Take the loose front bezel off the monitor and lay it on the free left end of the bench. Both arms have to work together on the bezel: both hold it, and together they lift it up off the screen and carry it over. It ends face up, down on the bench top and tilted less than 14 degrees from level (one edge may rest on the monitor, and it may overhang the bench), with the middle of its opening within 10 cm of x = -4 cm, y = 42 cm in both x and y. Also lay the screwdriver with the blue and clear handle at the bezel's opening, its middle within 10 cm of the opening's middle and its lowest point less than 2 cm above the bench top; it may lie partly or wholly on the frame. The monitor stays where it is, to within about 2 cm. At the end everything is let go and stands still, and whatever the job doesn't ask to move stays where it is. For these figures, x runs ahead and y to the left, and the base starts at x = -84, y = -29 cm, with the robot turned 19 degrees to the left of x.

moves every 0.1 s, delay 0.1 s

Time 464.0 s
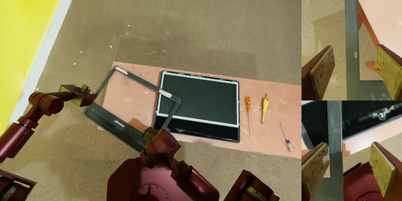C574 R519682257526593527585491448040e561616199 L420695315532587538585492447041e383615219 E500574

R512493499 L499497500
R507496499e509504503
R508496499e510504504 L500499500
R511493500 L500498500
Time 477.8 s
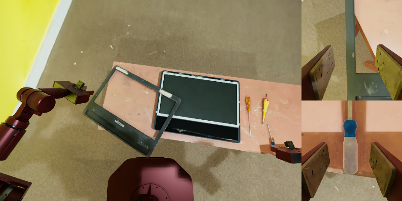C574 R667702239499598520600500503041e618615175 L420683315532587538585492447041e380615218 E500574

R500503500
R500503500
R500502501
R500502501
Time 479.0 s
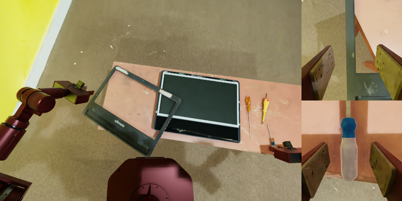C574 R667704239499598520600500503041e618615176 L420683315532587538585492447041e380615218 E500574

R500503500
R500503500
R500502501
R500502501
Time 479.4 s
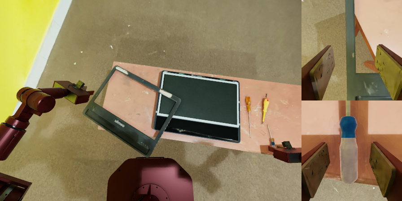C574 R667705239499598520600500503041e618615176 L420683315532587538585492447041e380615218 E500574

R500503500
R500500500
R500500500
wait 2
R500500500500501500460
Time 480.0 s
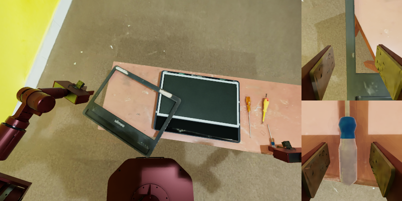C574 R667706240499598520600500503040e618615177 L420683315532587538585492447041e380615218 E500574

R500500500500500500460
R500500500500500500484
R500500500500500500484
R500500500500500500484
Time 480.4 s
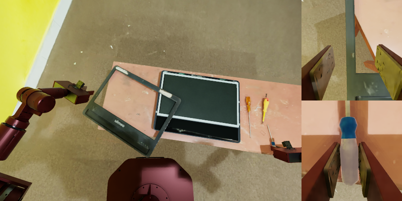C574 R668706240500598520600500503016e618615176 L420683315532587538585492447041e380615218 E500574

R500483500
R500466500
R480466505
R462469511
R454470513
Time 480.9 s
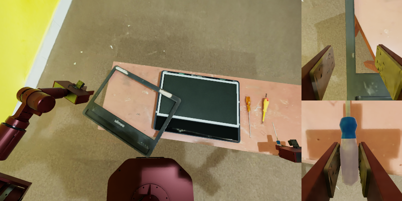C574 R662693242500598521600499503016e616615173 L420683315532587538585492447041e380615218 E500574

R454470513
R454470513
R455471513
R475484508
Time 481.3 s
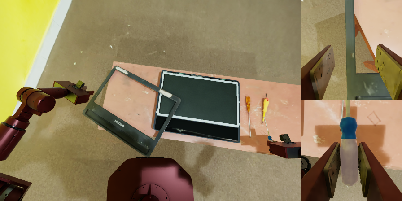C574 R642680247500598520600500503016e607616171 L420683315532587538585492447041e380615218 E500574

R494497502
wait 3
B500504505
B501508510
B501512514
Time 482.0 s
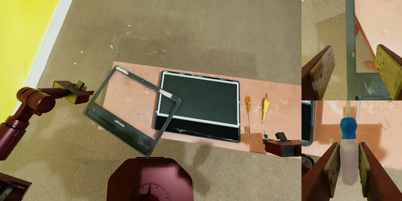C574 R637677249499598521600500504016e604616172 L420683315532587538585492448041e379615218 E500574

B501515517
B501516519
B501516519
B501515520
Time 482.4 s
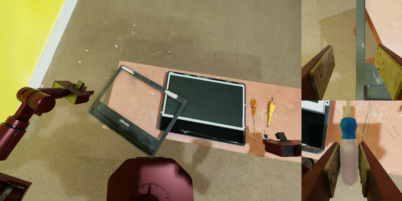C574 R637675255499598521600500504016e605614178 L420680320531587538585492448041e380612223 E500574

B501515520
B500515520
B500515519
B500515519
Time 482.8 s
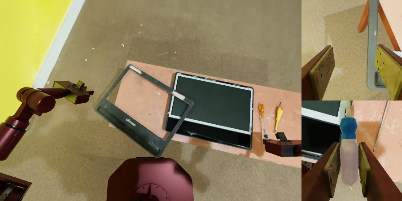C574 R636675252499598521600500505016e604614174 L418680315531587538585492449041e379612217 E500574

B501511514
B501507509
hold
hold
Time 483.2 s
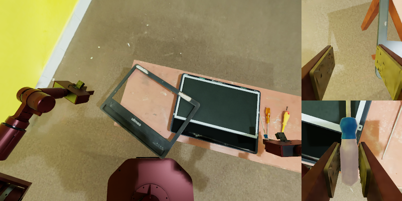C575 R637679247499598521600500504016e604618170 L419684312531587538585492448041e380616215 E500574

hold
hold
hold
R495501502e499501502
R479506509499499503490e494503507
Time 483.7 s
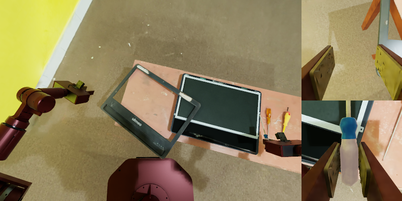C574 R641677248499598520600500504016e607616172 L423682314532587538585492448041e383614217 E500574

R458511517498498507490e488506514
R439513525498498509490e482507520
R423512531498496509490e478508524
R410508534497494509490e475507529
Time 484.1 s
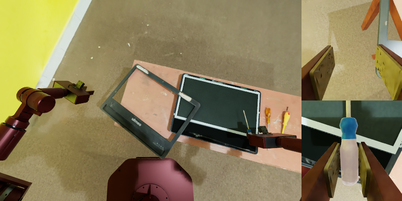C575 R617684255489598518599510506016e598620177 L420684312532587538585492448041e380616215 E500574

R401503536497493508490e472506534
R398496534498491506490e470504535
R399489532498489503490e470501537
R404483528499489501490e470499538
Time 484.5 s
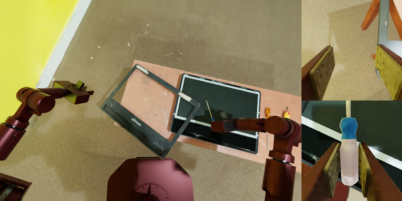C575 R574684269477597511596521517016e586622190 L420684312532587538585492448041e380616215 E500574

R411478524502488498490e472496537
R422476520503489495490e474494534
R433476517504490493490e475492532
R443476515506491492490e478491528
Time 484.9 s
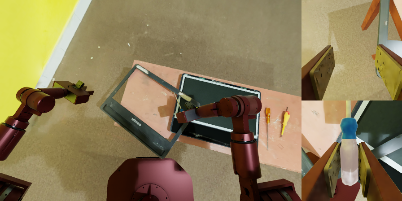C575 R537675278480598509593516532016e575621205 L419684312531587538585492448041e380616215 E500574

R457480511507493492490e483492523
R467482510507494493490e487493519
R478487507505496495490e490494514
R488492504503498497490e494496508
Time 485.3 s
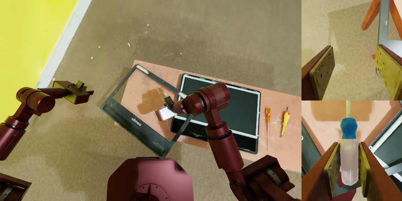C575 R520667282489598517591503542016e568617214 L419684312531587538585492448041e380616215 E500574

R496497502e498499503
hold
hold
hold
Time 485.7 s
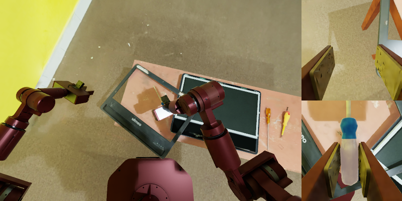C575 R518666283491598518590501543016e566617216 L419684312531587538585492448041e380616215 E500574

hold
R500505501e500500500
R498519504e501500499
R497536506e501501499
R497549505e502501499
R498557503e502501499
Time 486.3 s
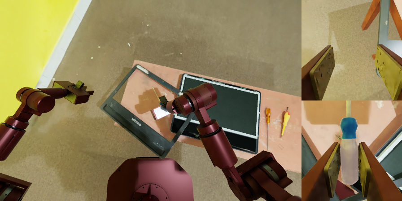C575 R516676285491598519590500543016e566617216 L419684312531587538585492448041e380616215 E500574

R501558498e502501498
R503553494e502501498
R504542493e502501499
R503525495e502501499
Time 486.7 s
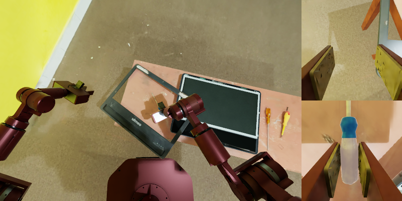C575 R516700284491598519590500543016e567617215 L420684312532587538585492448041e380616215 E500574

R502510498e501500500
hold
hold
hold
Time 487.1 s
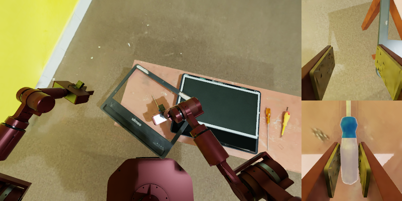C575 R517704283491598518590500543016e567617215 L420684312531587538585492448041e380616215 E500574

hold
R500501499
R500502499
R500502500
R500502500
R499502500
R499503500
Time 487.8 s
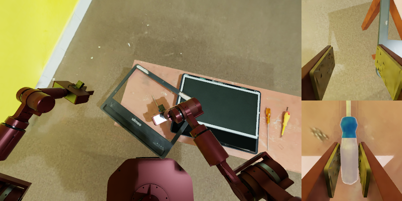C575 R517705283491598518590500543016e567617215 L420684312531587538585492448041e380616215 E500574

R500503500
R500502499
R499502499
R500503500
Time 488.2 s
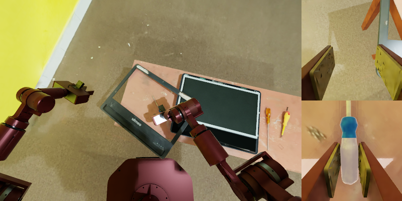C575 R517707283491598518590500543016e567617215 L420684312532587538585492448041e380616215 E500574

R500503500
R500502500e495498497
R500500500
R500500500
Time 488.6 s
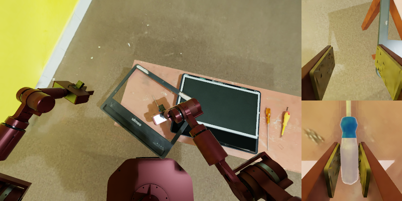C575 R517707284491598519590500543016e567617215 L420684312531587538585492448041e380616215 E500574

hold
hold
R500500500500500500521
R500500500500500500521
R500500500500500500509
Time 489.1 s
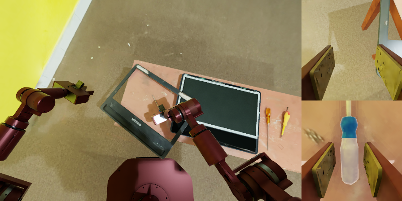C575 R517707284491598519590500543032e566617215 L420684312531587538585492448041e380616215 E500574

hold
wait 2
R501483499
R501465499
R502455497
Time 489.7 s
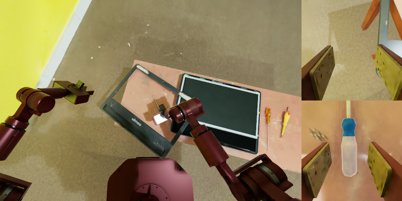C575 R518702284491598519590500543037e566617214 L420684312532587538585492448041e380616215 E500574

R502449495
R501472496
R500495499
hold
